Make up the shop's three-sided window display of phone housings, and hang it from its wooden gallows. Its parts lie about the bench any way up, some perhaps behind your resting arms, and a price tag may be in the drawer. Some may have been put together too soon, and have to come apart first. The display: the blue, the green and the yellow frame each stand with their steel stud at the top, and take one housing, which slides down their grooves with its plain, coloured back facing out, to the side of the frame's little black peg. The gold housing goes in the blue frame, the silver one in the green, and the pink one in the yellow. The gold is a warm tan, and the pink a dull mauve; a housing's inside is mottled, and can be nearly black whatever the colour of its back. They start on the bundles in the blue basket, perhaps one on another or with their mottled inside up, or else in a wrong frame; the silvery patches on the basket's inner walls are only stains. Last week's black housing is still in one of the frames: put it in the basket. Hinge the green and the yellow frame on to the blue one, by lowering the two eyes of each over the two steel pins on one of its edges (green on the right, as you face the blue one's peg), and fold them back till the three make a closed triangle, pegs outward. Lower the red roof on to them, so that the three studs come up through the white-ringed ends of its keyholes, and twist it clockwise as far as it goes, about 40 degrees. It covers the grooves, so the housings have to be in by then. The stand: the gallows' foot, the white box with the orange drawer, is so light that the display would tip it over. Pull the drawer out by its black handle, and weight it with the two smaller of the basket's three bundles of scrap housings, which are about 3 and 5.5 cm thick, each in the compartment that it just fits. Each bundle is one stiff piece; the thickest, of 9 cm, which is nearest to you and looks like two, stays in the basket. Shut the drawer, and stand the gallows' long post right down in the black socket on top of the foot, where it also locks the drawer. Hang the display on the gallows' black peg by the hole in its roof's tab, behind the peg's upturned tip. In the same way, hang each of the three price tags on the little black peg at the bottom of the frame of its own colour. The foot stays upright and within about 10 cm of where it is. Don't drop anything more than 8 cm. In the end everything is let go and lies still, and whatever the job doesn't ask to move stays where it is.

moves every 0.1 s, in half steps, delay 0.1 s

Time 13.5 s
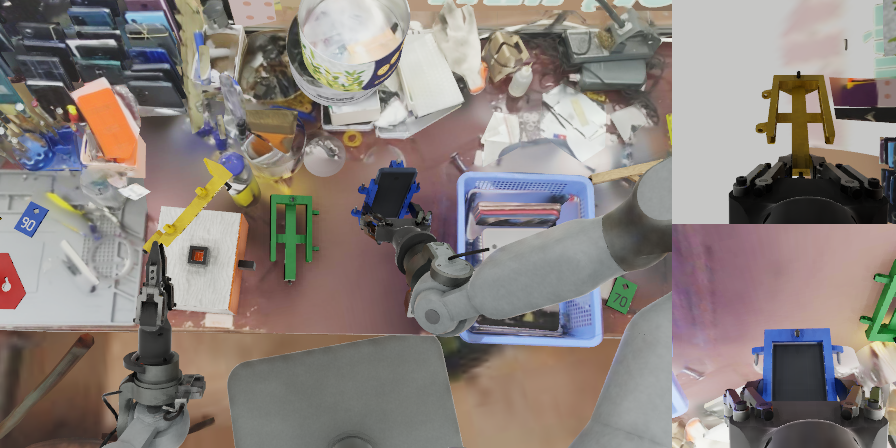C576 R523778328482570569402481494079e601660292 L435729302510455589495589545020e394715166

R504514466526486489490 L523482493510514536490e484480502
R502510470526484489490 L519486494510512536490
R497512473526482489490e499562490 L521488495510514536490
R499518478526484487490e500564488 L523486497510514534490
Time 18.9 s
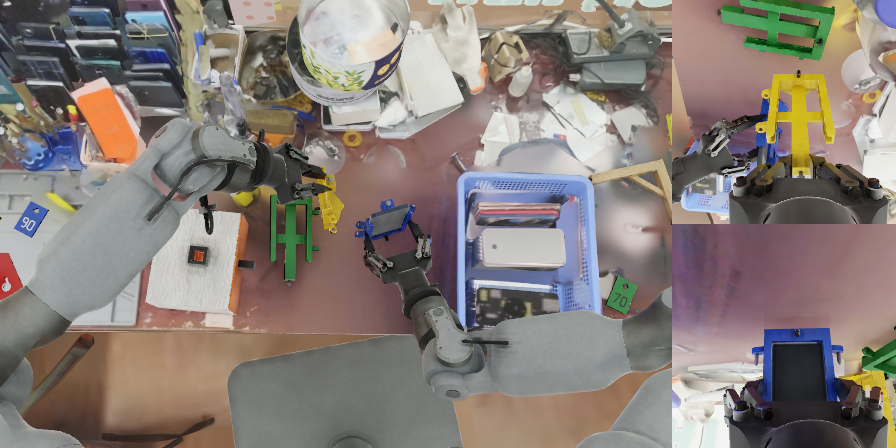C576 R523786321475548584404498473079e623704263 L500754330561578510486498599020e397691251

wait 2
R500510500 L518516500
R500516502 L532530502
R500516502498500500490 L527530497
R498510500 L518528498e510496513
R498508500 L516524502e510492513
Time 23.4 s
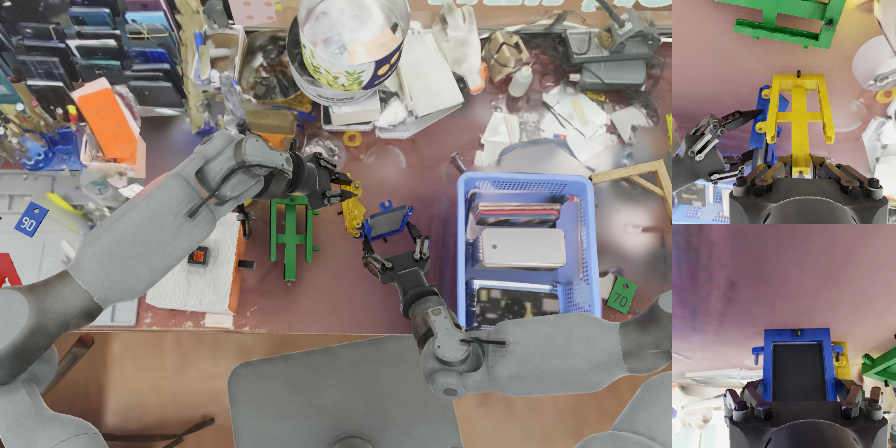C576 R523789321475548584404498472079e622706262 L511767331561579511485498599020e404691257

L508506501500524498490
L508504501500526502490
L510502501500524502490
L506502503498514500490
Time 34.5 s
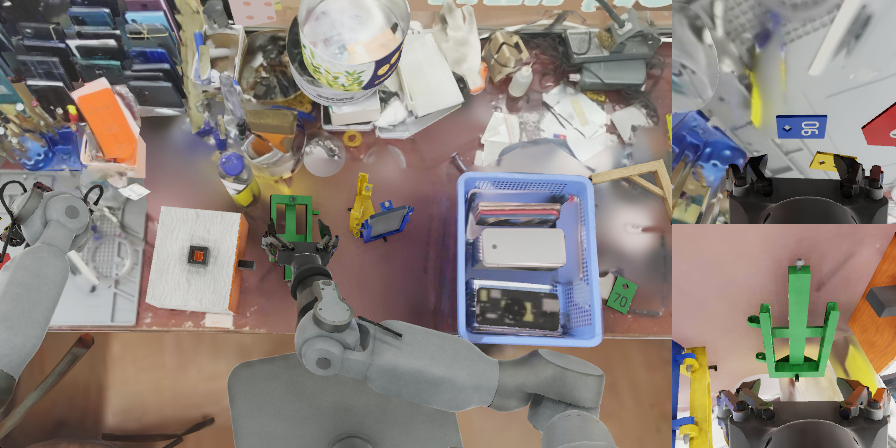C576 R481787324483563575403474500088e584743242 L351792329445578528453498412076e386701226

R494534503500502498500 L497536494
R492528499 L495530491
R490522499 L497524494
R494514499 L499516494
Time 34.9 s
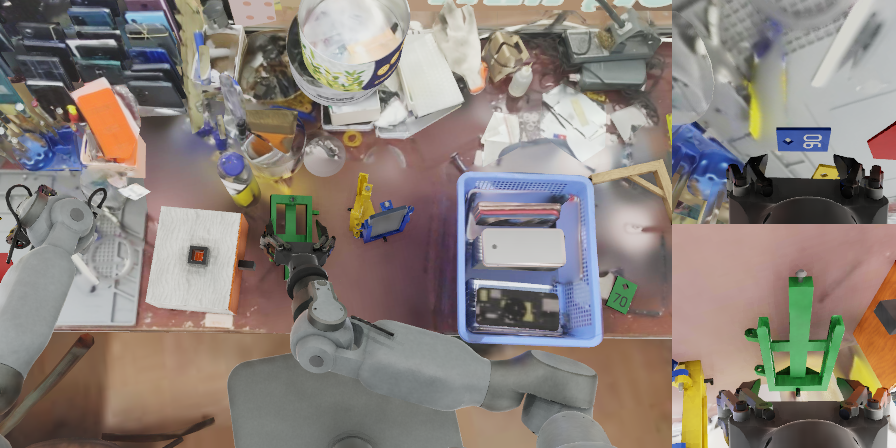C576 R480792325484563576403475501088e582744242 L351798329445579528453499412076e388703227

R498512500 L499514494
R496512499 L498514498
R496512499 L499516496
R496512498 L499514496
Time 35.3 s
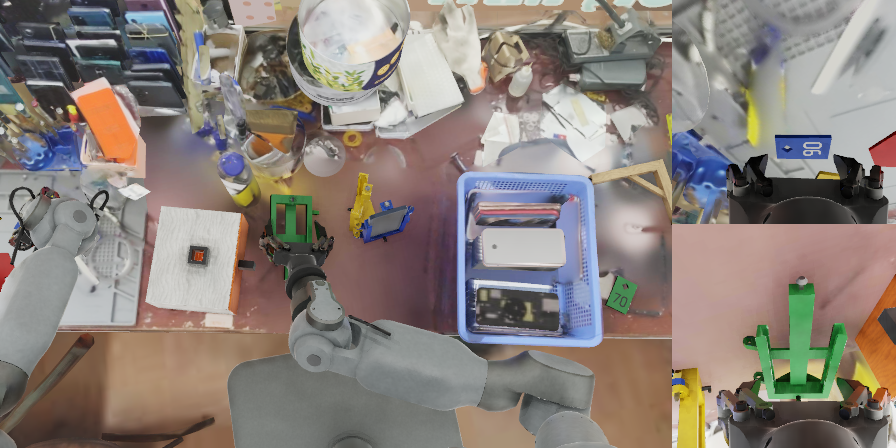C576 R479795325484563576403475501088e581744242 L351800329445579528453499412076e388704228

R496512499 L499512496
R496512499e499496510 L501512496
R498506498e500496512 L499510496
L499506496
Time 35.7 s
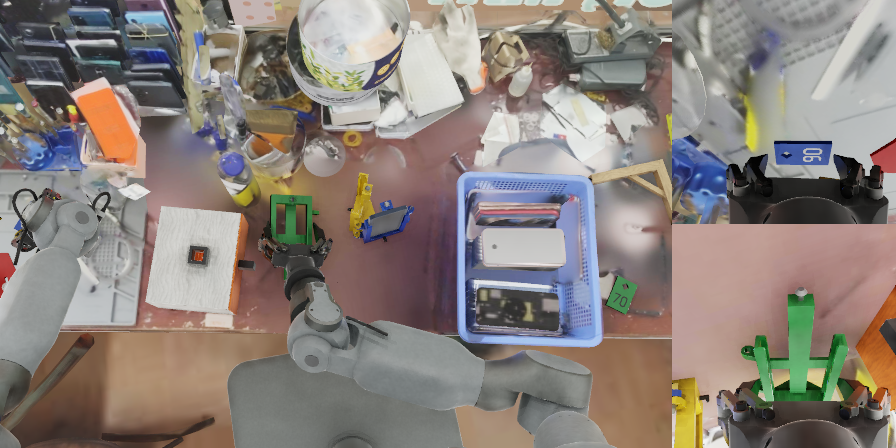C576 R478797325484564575403474501088e581744242 L351802329445579528453499412076e389705228

L498504498
R502500502500500500460 L498502498500498502460
R502500502500500500460 L498502498500498502460
R502498502500500500460 L500502498498500500460
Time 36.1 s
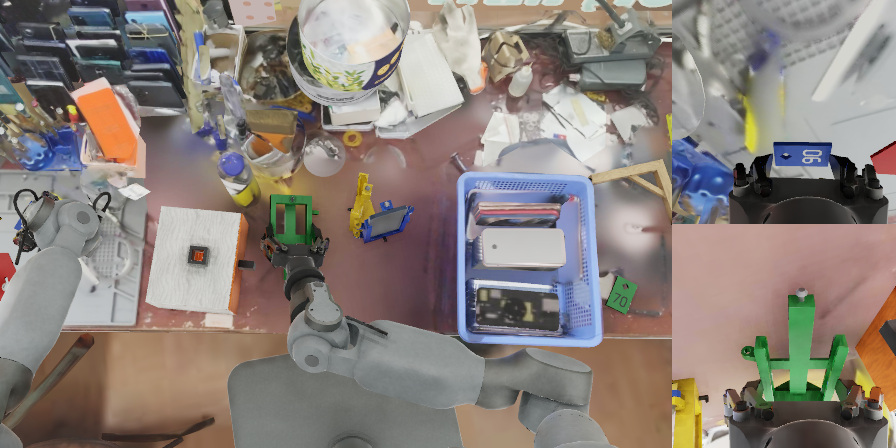C576 R478797325484564575403475501079e581744243 L351802329445578528454499411063e390705228

R500498500500500500460 L501502496498500500460
R500500500500500500460 L499502496500500500460
L500502498500500500460
L501502496
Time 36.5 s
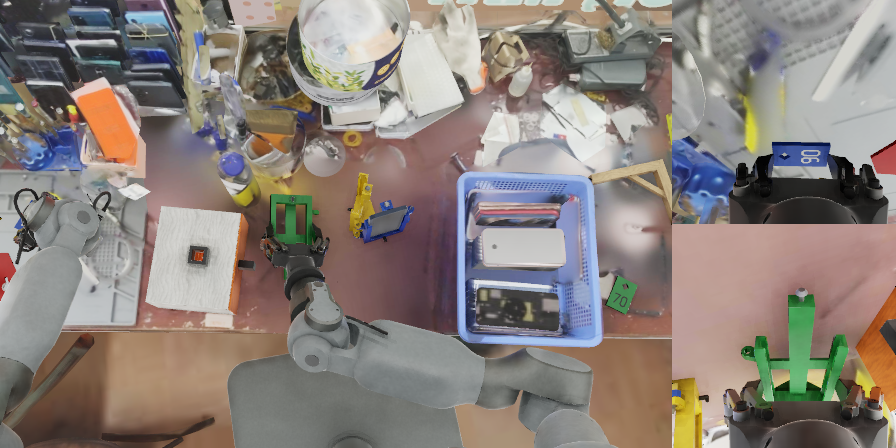C576 R478797325484564575403475501079e581744243 L351802329445578528454499411061e390705229

L499502496
L501502496
L501502496
L501502496
L501502496
L501502496
L498502498
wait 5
R500472500 L498474498
R500442500 L498444498
R498408504 L505412505
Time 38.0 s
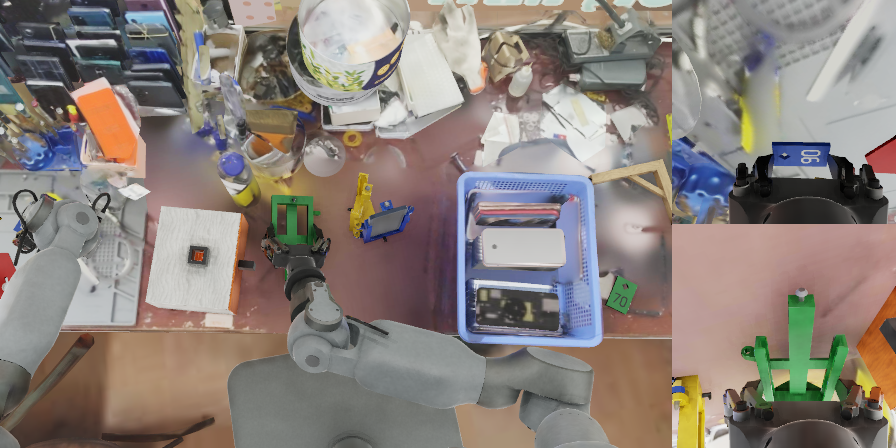C576 R479795324484564575403476501079e581744244 L350800327444579526454497411061e388703227

R497392508 L517394512
R499380508 L535392511502516500490
R499376506e491486537 L547394508502528500490
R499392506497498510490e504484535 L558420503504526499490
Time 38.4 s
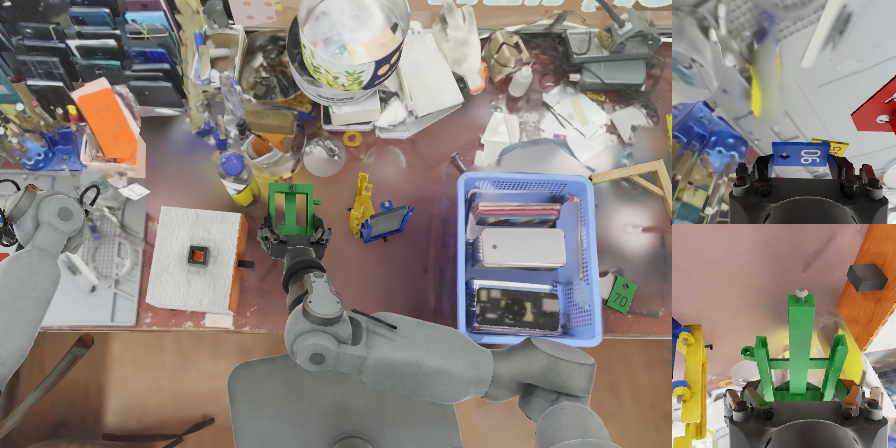C576 R480775324485565575403476501079e581742247 L354781327446579529449497414061e382696222

R501408508490494515490 L566444503504522499490
R511416511488494517490 L571458497502522500490e489494472
R510438513493496511490 L546470500502514500490e494500481
R512440514493496511490 L549480496500514498490
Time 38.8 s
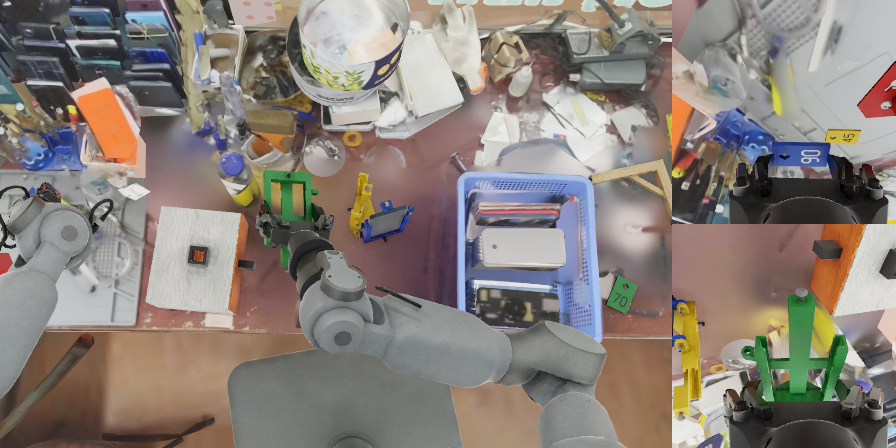C576 R480759324476569568405467499079e583739253 L365771326451578538437498423061e378691215

R515434508488494515490 L561480494500518500490
R520416515488494517490 L574480491502520500490
R515442512493498509490e525470538 L553488495500514500490
R522444517494498511490e541460542 L549492492500514500490
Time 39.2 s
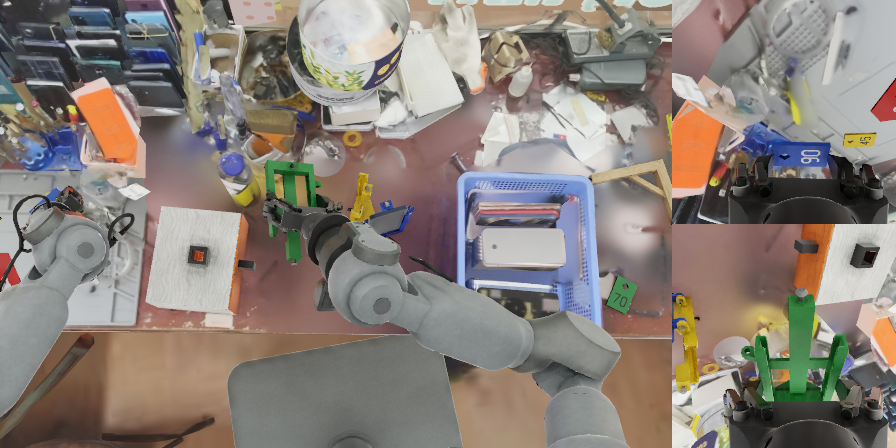C576 R482747324466573560409459499079e586736256 L376768325456579543429498430061e377690212

R533440512488492513490 L562488492500516500490
R545424524488494515490 L576490490500520500490
R531446522495498509490e556446535 L551492495502514500490
R541458524495498509490e579432528 L550494490500514500490
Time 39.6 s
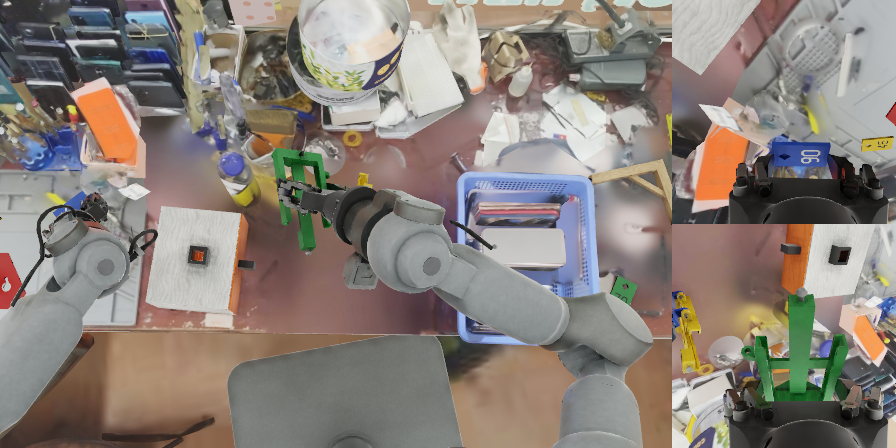C576 R487736326457575551413450499079e595728262 L388766324461579548422498438061e377690211

R558462520489494511490 L562492490500518500490
R575454532488496513490 L578492490500520500490
R551468527493500509490e575436500 L551494493500514500490e503512494
R555486525493500509490e584430489 L551494493502514500490e503514494
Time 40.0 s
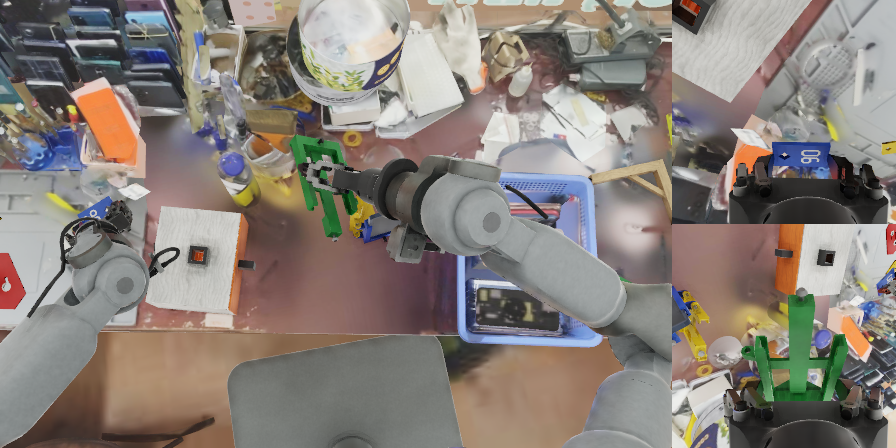C576 R495728328448574542418443499079e610717264 L399766321466579551415498447061e377690210

R570498523489494509490 L564492492502516500490
R588500534485496510490 L580492490500520498490
R561502524491500507490 L555496495500514498490
R561504524491500509490e548458470 L553498493502514500490
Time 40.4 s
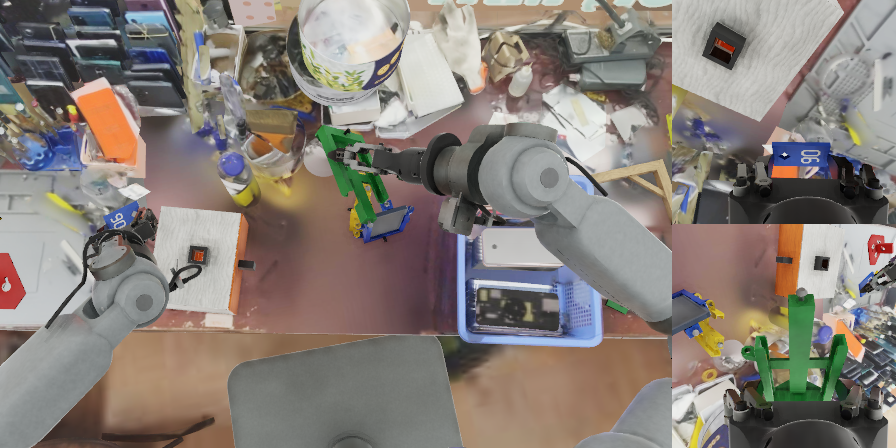C576 R507727331440573533423436501079e624707259 L411765320472579555410498456061e377692210

R562504516486494514490e552450468 L566498490502518500490
R591512532483498510490 L582500486500522498490
R560508522489498507490 L553496493500514500490
R552520521491498509490 L553498493500514500490
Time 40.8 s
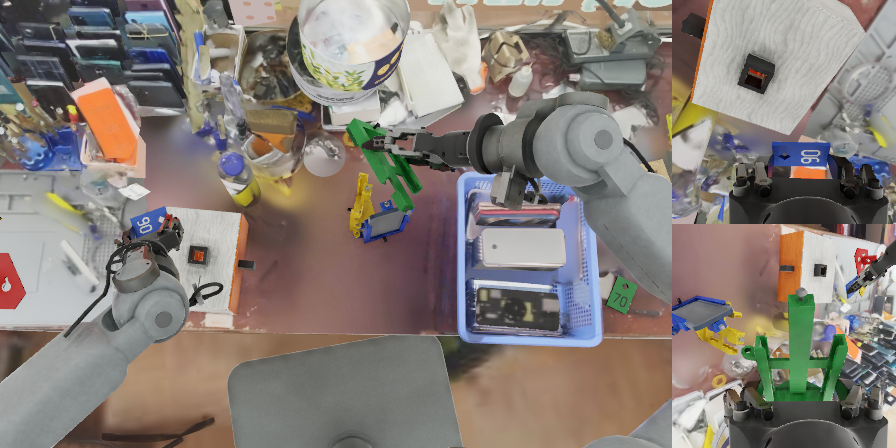C576 R519727334433570523428430504079e632699254 L422765318478579558406498466061e378693211

R551532513486494514490e524468485 L566498492500518500490
R568546523482496514490e549374494 L580498488500520498490
R552534519487498506490 L553496493502512498490e510520503
R544514516477514505490e527378510 L552498491500514500490e510522503
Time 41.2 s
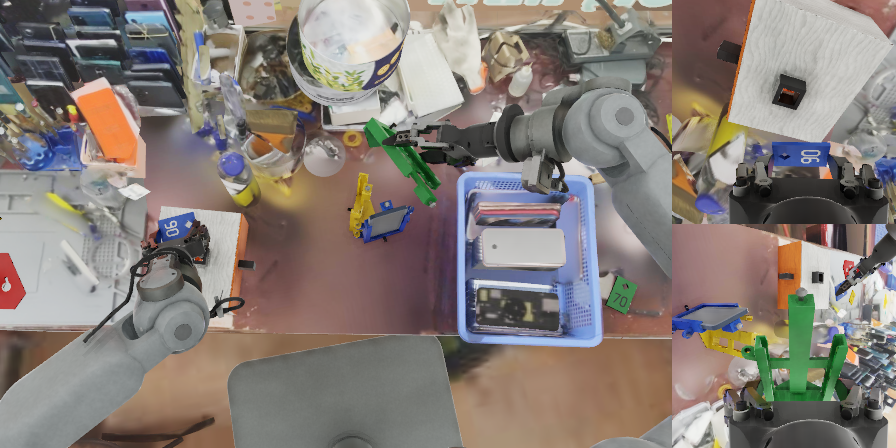C576 R524733335425565514435424507079e637689252 L434765316484579560403498476061e380696213

R546506518465532506490e516424500 L564498490500518500490
R528500516463536503490 L580496490502520498490
R504496502477518503490 L551498493502512498490
R498498498477518503490 L552500491500514500490
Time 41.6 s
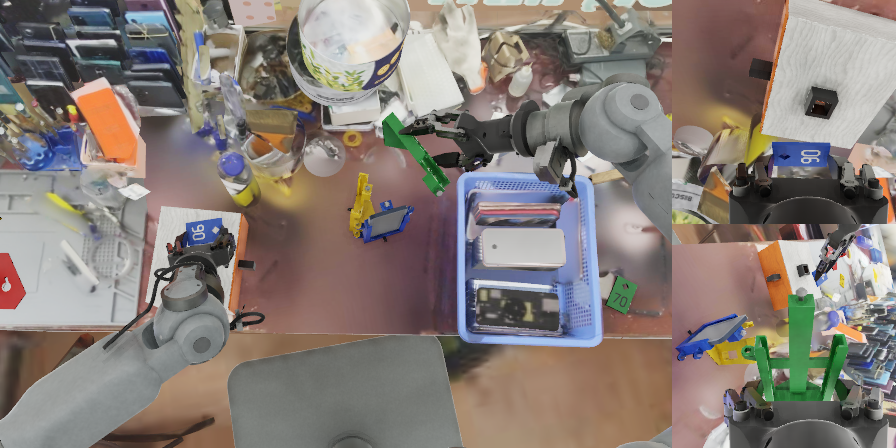C576 R530734338425565513442427536079e640676253 L446765314491579561401498487061e382700215

R498498500467530506490 L564498490500518500490
R496498498463532507490 L580498488500520498490
R498498498477518505490 L551496495502512500490
R498498500479518505490 L551496495502514500490
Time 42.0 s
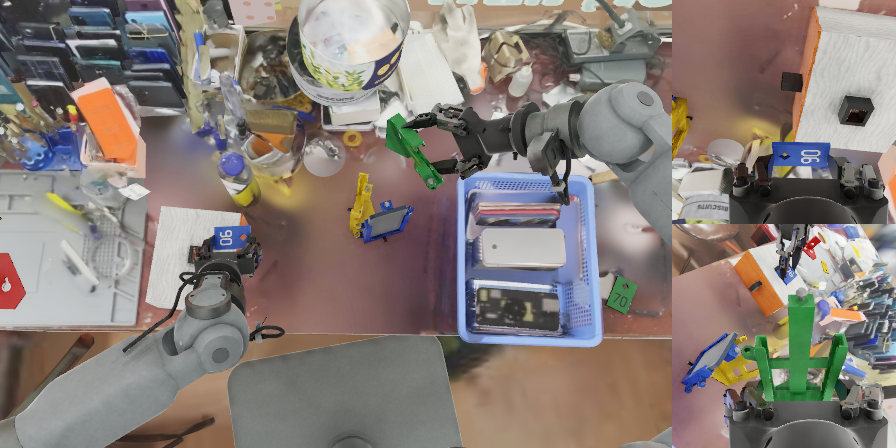C576 R530734338425565513454436561079e640675253 L458766312497579561400498498061e384703218

R498498500467528506490 L564498492502518500490
R498500498463532507490 L578498488500520498490
R496496498479518505490 L549496492500514498490
R498500498477518503490 L549494496502514498490e517520510
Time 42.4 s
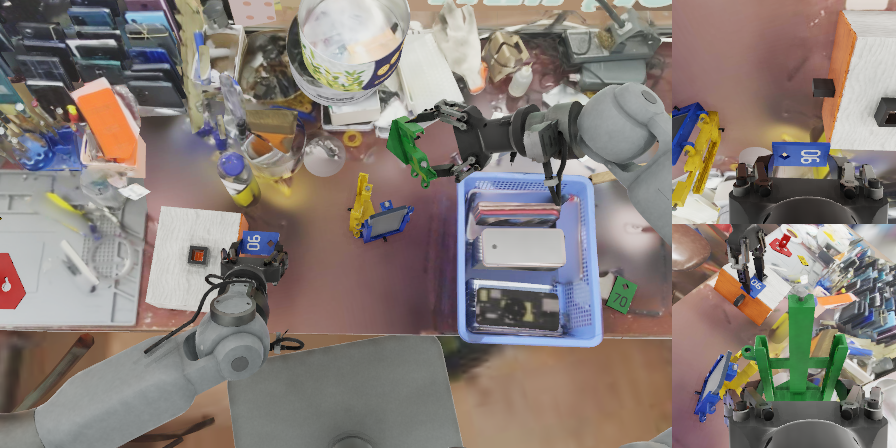C576 R530733339425565513471450581079e640675253 L470767310504579561400499509061e388706222

R498500498465528506490 L561498494502516500490e524526517
R496496498463530507490 L578502488500518498490
R496496499479518505490 L547500492502512500490
R510522503488502500490 L545502494502512500490
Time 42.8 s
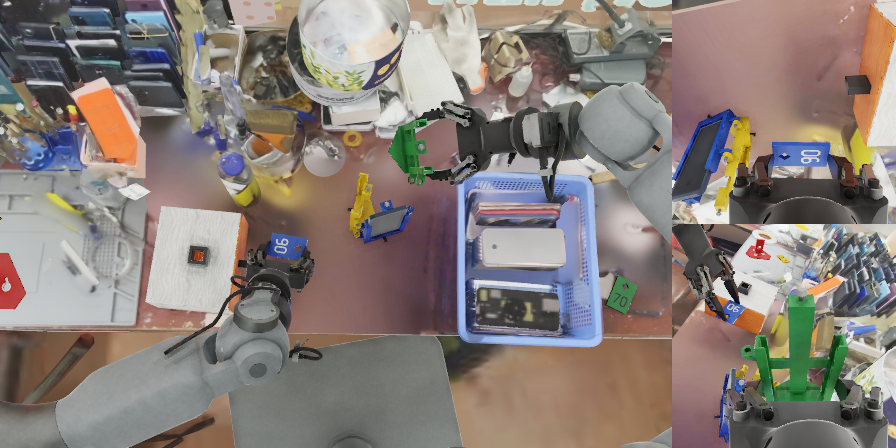C576 R530734339425565512489469595079e640675254 L481767308511579561402499520061e392710225

R525548507484494498490 L562504492500518500490
R533566512480492495490 L574506489500520500490
R519546511488496496490 L545500498502512500490
R509546507488496498490 L545502496502512500490
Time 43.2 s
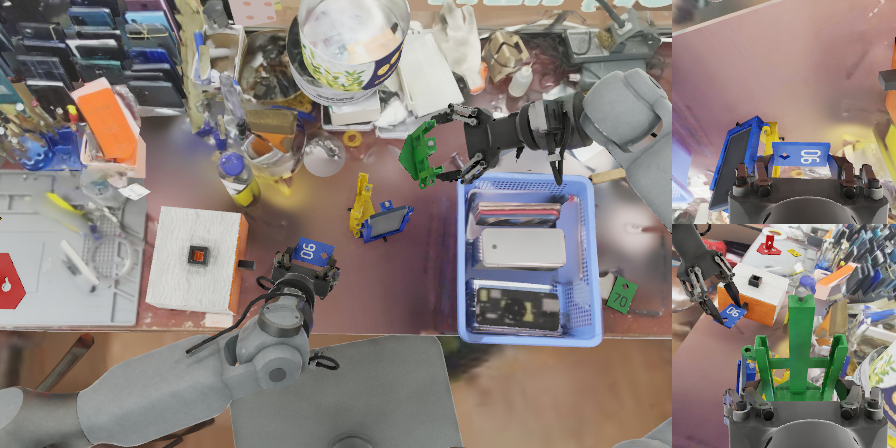C576 R535742340426567503486480597079e637677258 L493769306518579559405499530061e396713230

R510560501484492498490 L559504496502516500490e521496539
R511578506480494495490 L574508489500520498490e526496546
R504552502488496496490 L543504497502512500490
R500550502488494496490e471510535 L541508495502512500490
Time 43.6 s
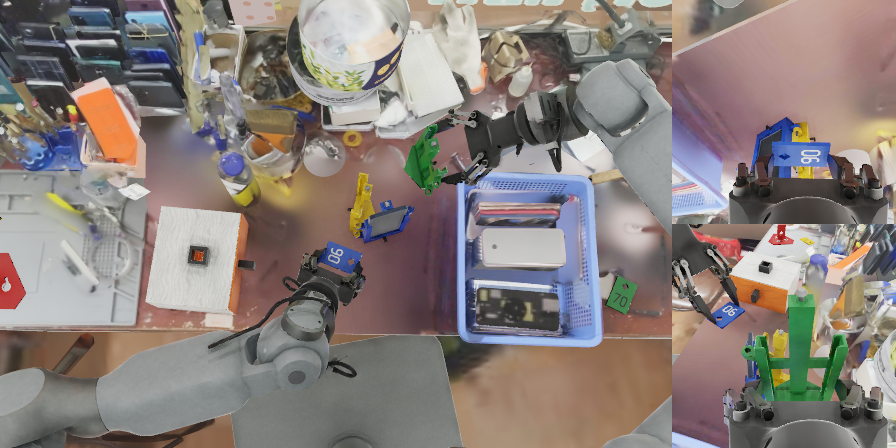C576 R538754341428569493482491598079e632681264 L505771304524579556409499540061e400714236

R504562501484492496490e460514545 L557514493502518500490
R505574505480492495490 L568518491502520500490e533496545
R499548504488494498490 L543510497502512500490e521486539
R493550505 L538516499502512502490
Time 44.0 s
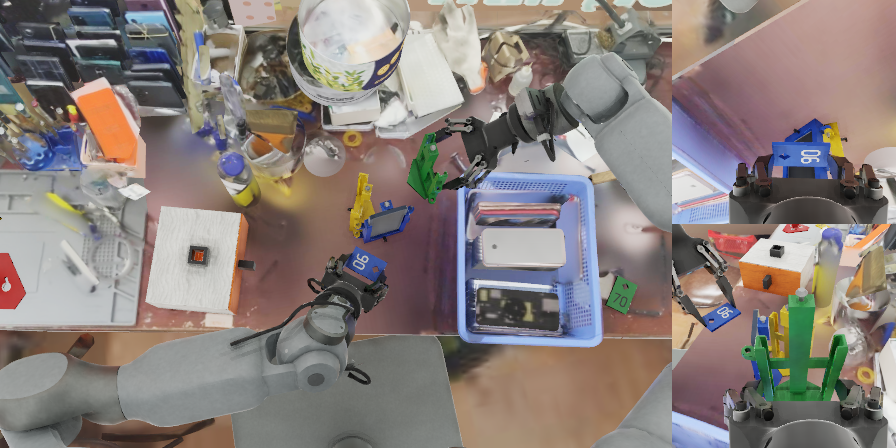C576 R540765341430569482477502597079e625684271 L516774302531579554414499550061e405714241

R496560499 L551530495500516500490
R499574496e478516515 L562538492500520500490
R497550496e484506512 L533524498502512502490e520490529
R491530495 L522534501502512502490e513484526
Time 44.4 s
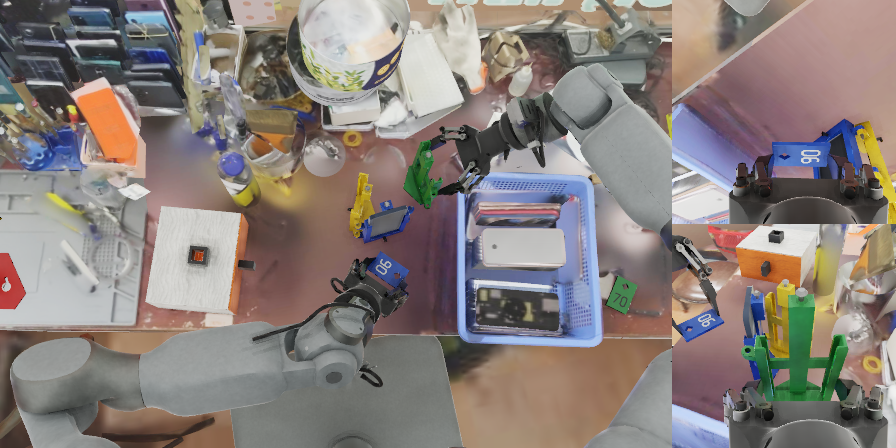C576 R540777341430569481476503597079e621688274 L526780300536579550420500560061e410715246

R480518501 L526550501502518500490
R476522497 L524562499500518500490
R485518494 L510534503502508500490
R487514494 L503528506
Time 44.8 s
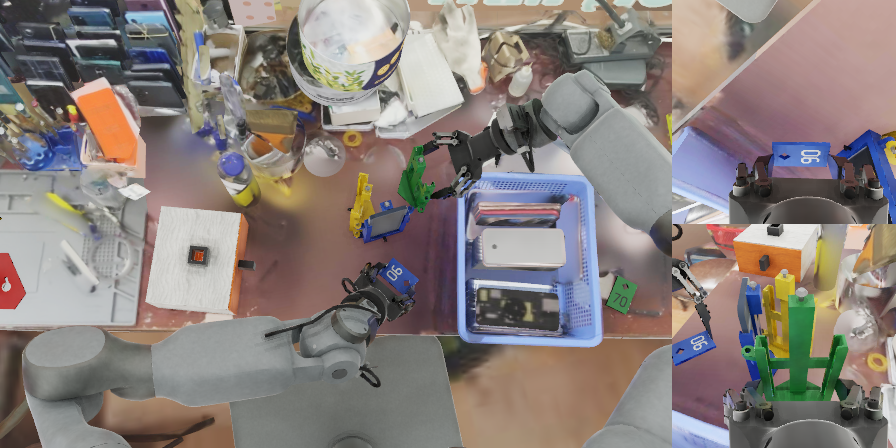C576 R537780341430569481476503597079e619689276 L531790299542579546427500568061e413714249

R486512496 L508532503e513504508
R485512494 L506538497e513504506
R487510494 L504528499
R487510494 L504520502
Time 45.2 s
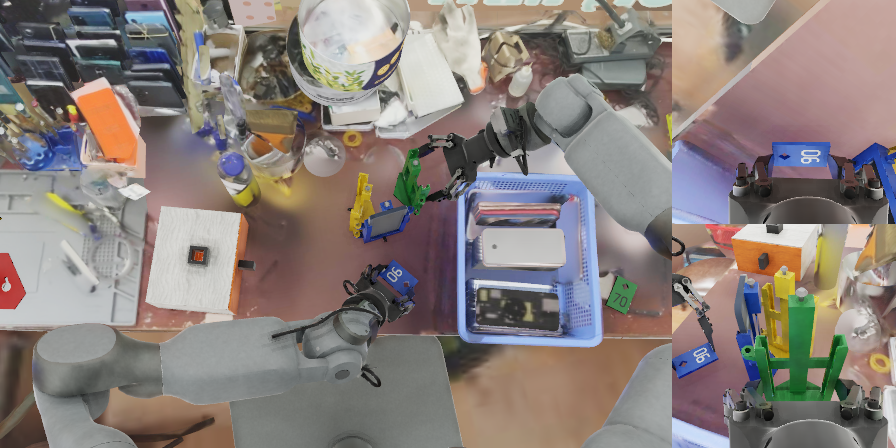C576 R535782340430569481476502597079e618690276 L532797299542578546427499568061e415715250

R488508496 L504518501
R490506497e495492505 L504512501
R494504497e497490506 L504510501
L504508501
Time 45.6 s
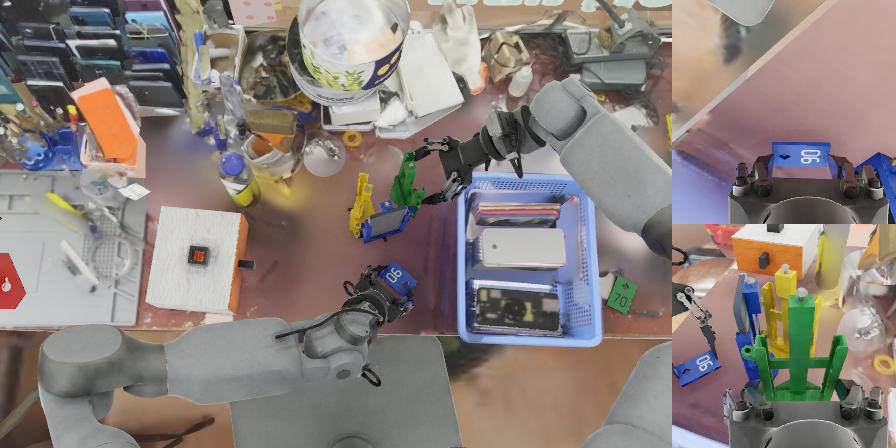C576 R534784339430569481476503597079e618690277 L532800300541578546427499568061e416716250

R496498501 L504508501
R496498501 L504508501
R496498501 L504508499
R496498501 L504504501
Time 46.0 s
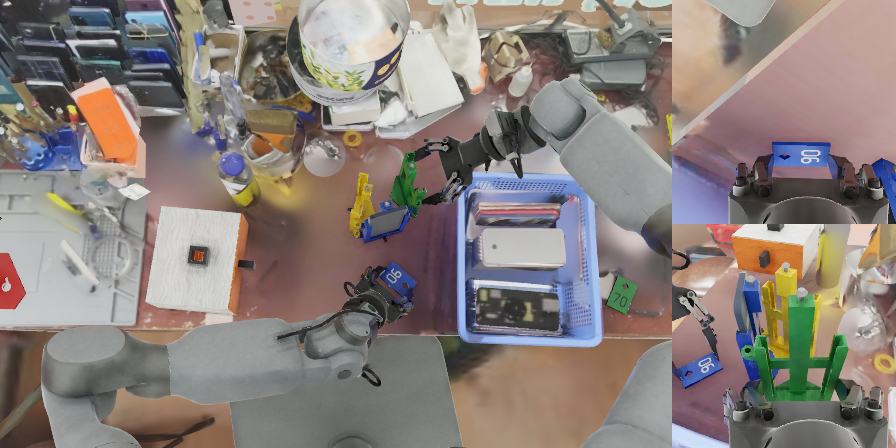C576 R534784339430569481476503597079e618689277 L532802300541578546427499568061e416716250

R496498499
hold
L502498500500502500516
L502498500500502500516
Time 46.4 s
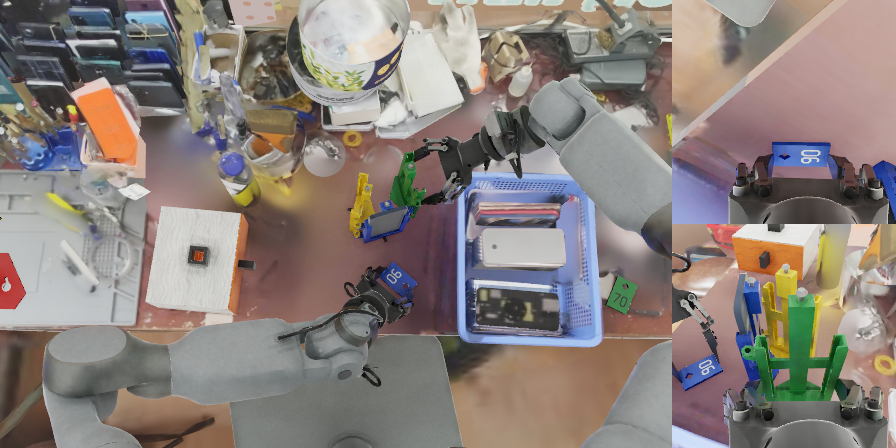C576 R534784339430569481476503597079e618689277 L532803300542578546427499568061e417717250

L500498500500500500514
hold
hold
hold
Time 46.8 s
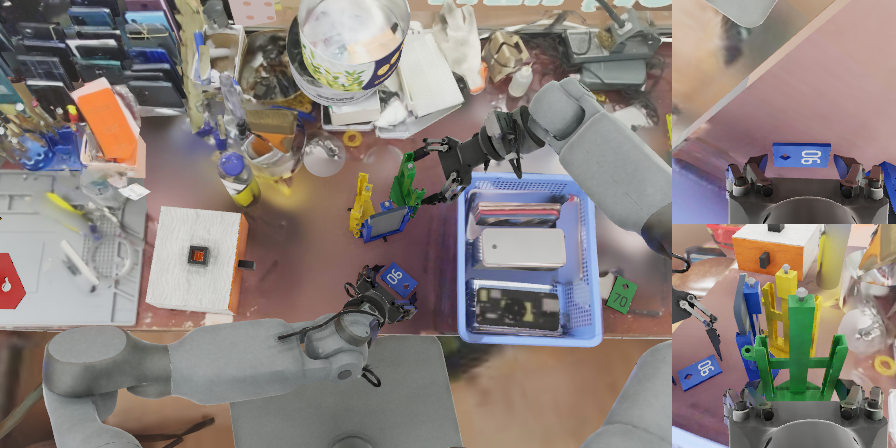C576 R534784339430569481476503597079e617689277 L532803299542578546427499568076e416716250

L502496502
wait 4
R496502501 L500470502
R492504501 L496440503
R492506499 L491422511502496498500
R492506499 L486424512504490499500
R494506499502500498490 L491438509502492498500
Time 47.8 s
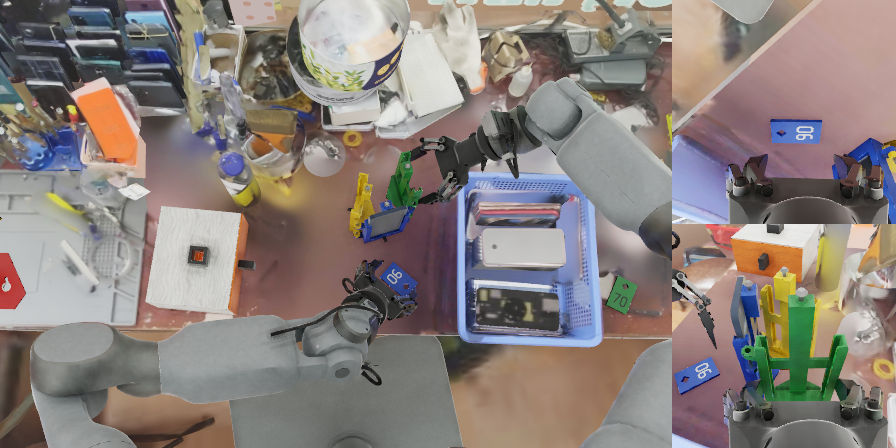C576 R532784340430569481476502597079e617689277 L531792300540578547425498566076e414714250

R498506498 L491438507502492498500
R501504494 L482432514504490499500
R504504497 L485430510502492496500
R504504499 L484430512502490498500
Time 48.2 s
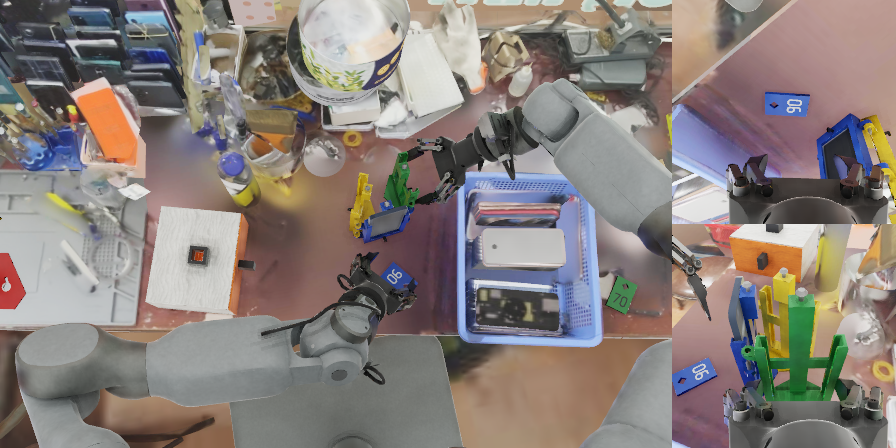C576 R531784340430569482476501597079e617690277 L528779302538577551421498561076e411711250

R504504499 L484428512502490498500
R504504499 L487428510504492497500e488472513
R504504499 L482428514504490499500e488468515
R504504499 L482428514504490499500
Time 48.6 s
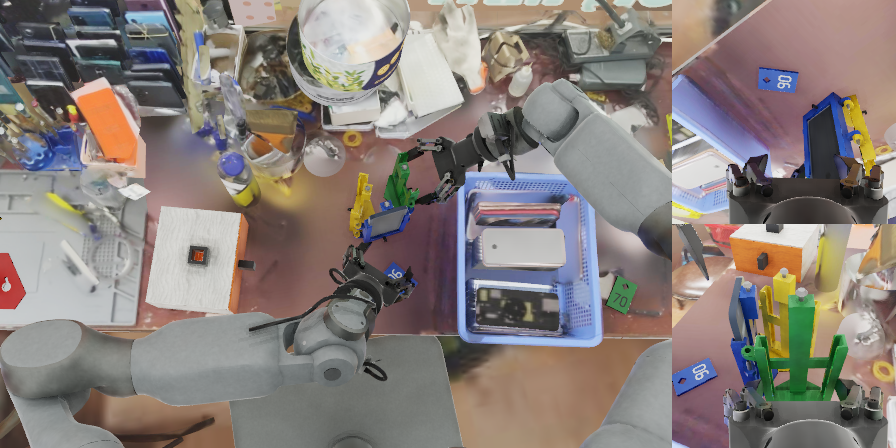C576 R531784340430569482476501597079e617689277 L524766304534576555417498555076e409708251

R504504499 L486428512504492497500
R502504498 L484428512502490498500
L482426514502490498500
L486428514504492497500e495462522
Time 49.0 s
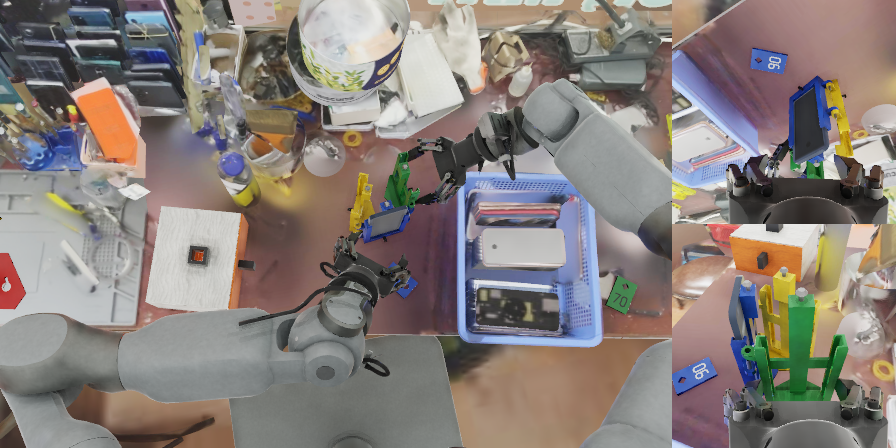C576 R531784340430569482476501597079e617689277 L520752306530576558413498549076e408703254

L486430512504492499500e497456524
L482428514504490501500
L486432512504490499500
L493456507502494496500
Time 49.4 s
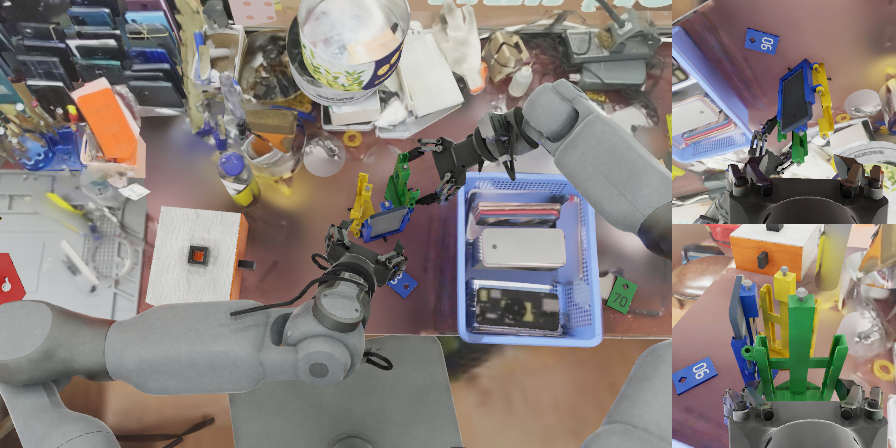C576 R531785340430569482476501597079e617690277 L516738309527574561410497543076e408696258

L495464505502496498500e494454517
L493466507502496498500e495444522
L491464511504496501500
L492476503
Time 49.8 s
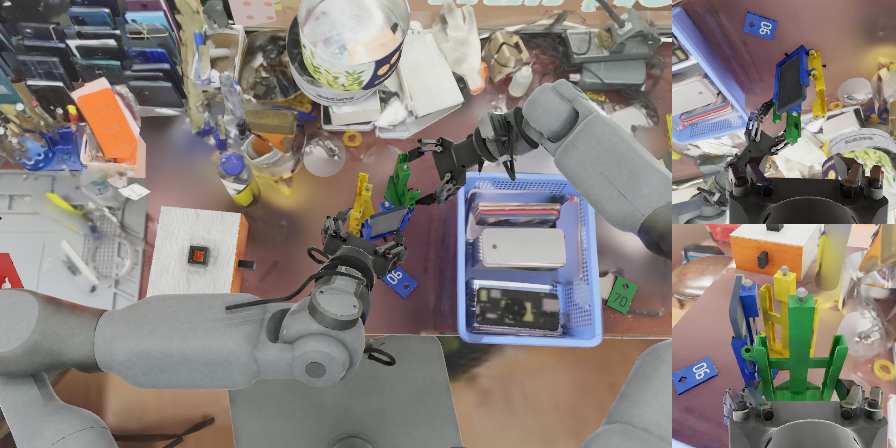C576 R531785340430569482476501597079e617690277 L515730310525573563408498539076e407688261

L496478503502496498500
L498480504e496450514
L498486502e496438516
L493486505
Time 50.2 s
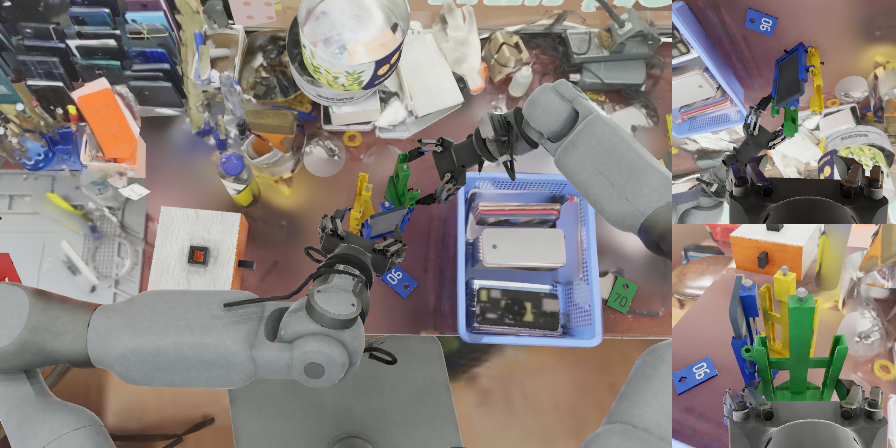C576 R531785340430569482476501597079e617690277 L514726310525573564407499538076e407683263

L494492503500498502500
L496490503e501460508
L498486504e499450508
L495490505502498500500
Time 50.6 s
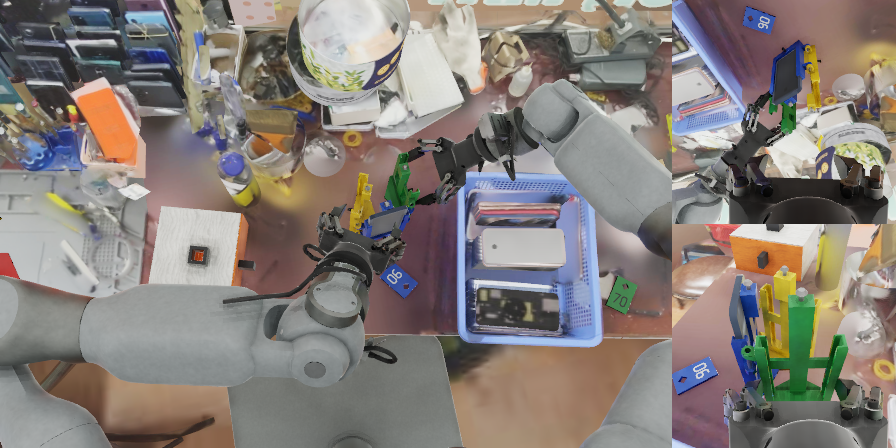C576 R531785340430569482476501597079e617690277 L514724311524573564407498537076e406676264

hold
Le502488502
Le502488502
hold
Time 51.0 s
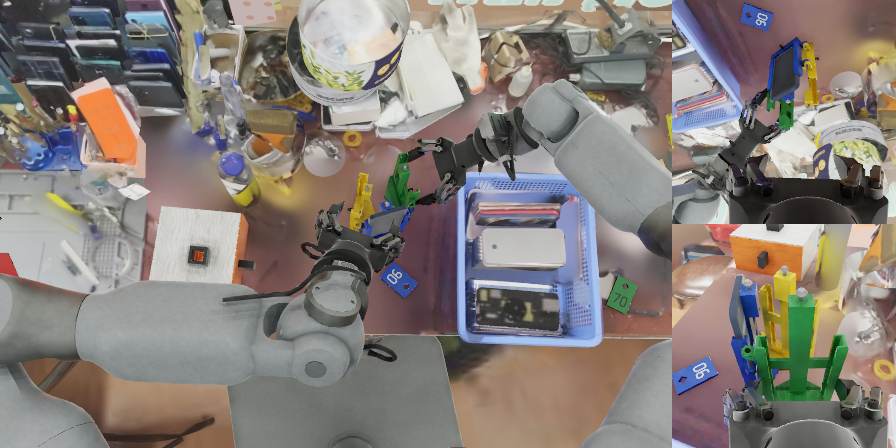C576 R531785340430569482476501597079e617690277 L513723311523573565407498536076e406672264

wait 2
R502504498
R504508499
R502510500
R500510500
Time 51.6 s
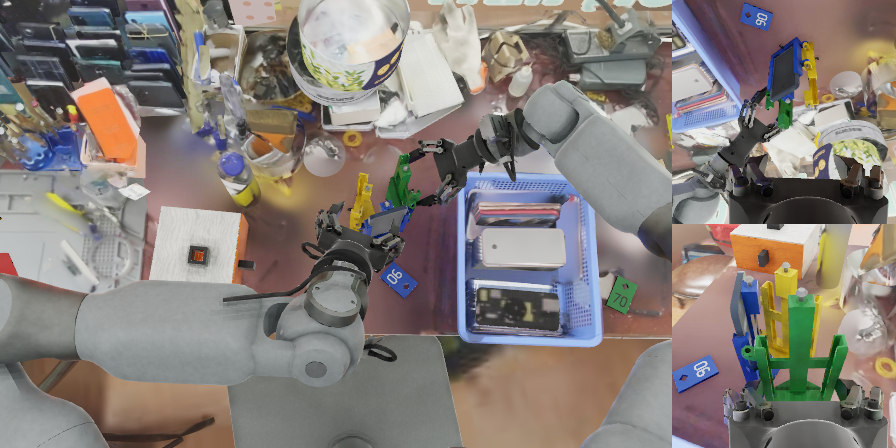C576 R532786339431570482476502597079e617690277 L513723311523573565407498536076e406671265

R498508500
R498508500
R498510502
R498510500
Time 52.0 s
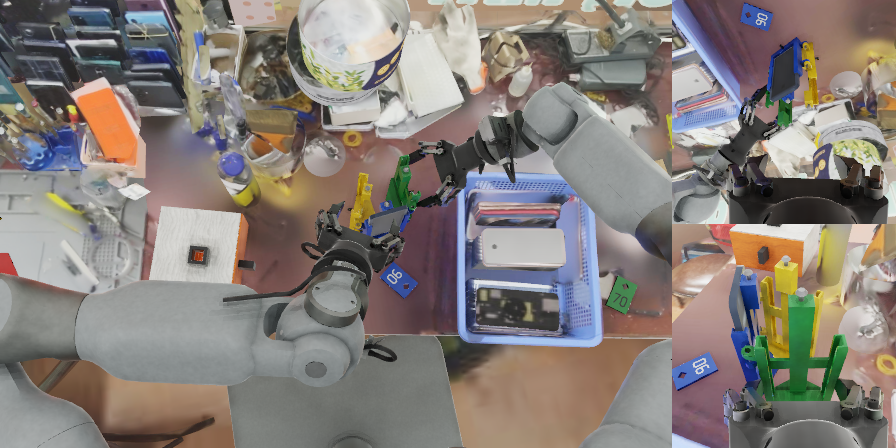C576 R532787339430569482476501597079e616691277 L513723311523573565407498536076e406671265

R498506500
hold
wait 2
R500504502
R500510502500502502490
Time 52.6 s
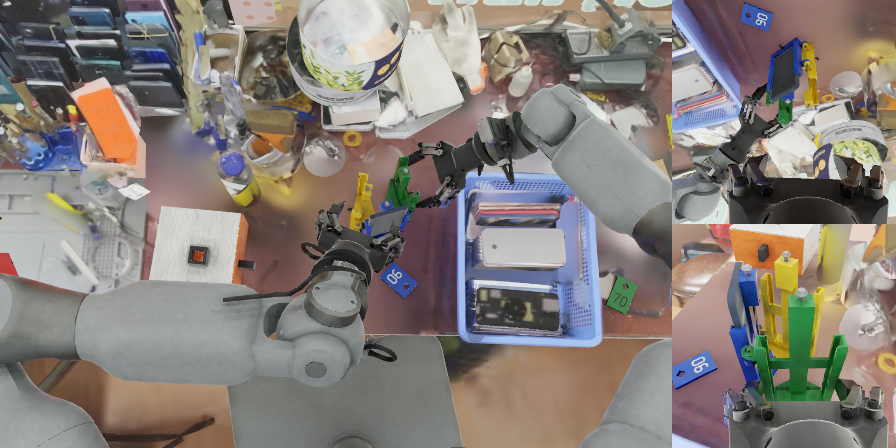C576 R532788339430569482476501597079e616691277 L513723311523573565407498536076e406671265

R500510500
R500506500
hold
R500502500498500500514
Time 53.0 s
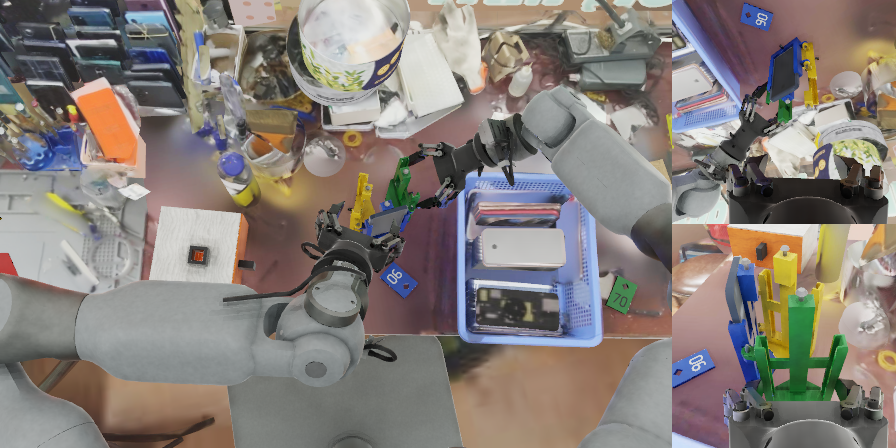C576 R532790339430569482477501597079e615692277 L513723311523573565407498536076e406671265

R500502498498500500511
R500500498500500500509
hold
hold
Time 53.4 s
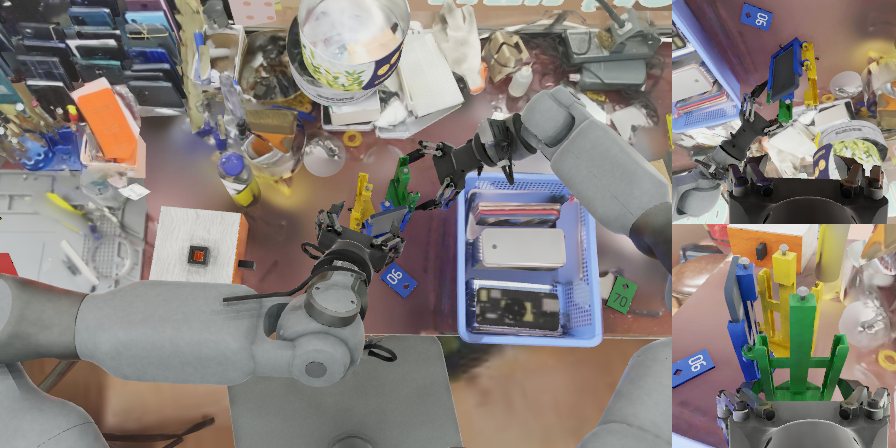C576 R532790339430569482477502597088e615692278 L513723311523573565407498536076e405671263

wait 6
R510490503 L479510489509510495500
R519480507 L458518478518520488500
R535466507 L440534464516522488500
R546454506 L442534462515524490500
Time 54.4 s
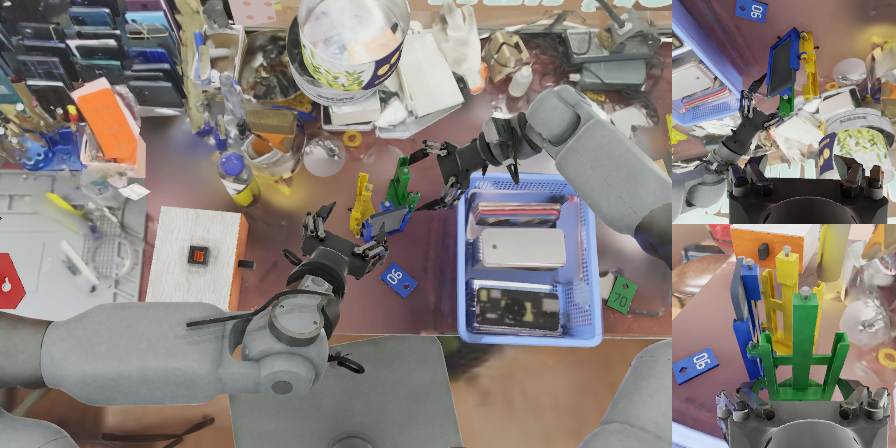C576 R535788339430569481476502597088e617691276 L509724310534564569411499545076e394673253

R550452486500504498489 L448530467513520492500
R548456470501508496489 L453528472509516493500
R548462460502508496492 L458524478509514493500
R550468456502508496500 L458524482511512493500
